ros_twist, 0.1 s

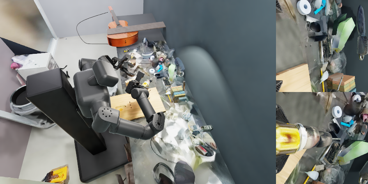R 391 116 218, 61 39 -69, 55 -84 1, 51. L 378 333 197, 79 -21 -58, -27 -96 -1, 108. Camera 68 -577 1203, 20 55 -81, 94 -34 0

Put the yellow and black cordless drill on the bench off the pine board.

right_twist: {linear: {x: 0.022, y: -0.164, z: 0.023}, angular: {x: -0.03, y: 0.01, z: -0.12}}
right_gripper: {position: 0.010}
left_twist: {linear: {x: 0.000, y: 0.000, z: 0.000}, angular: {x: 0.00, y: 0.00, z: 0.00}}
left_gripper: {position: 0.108}
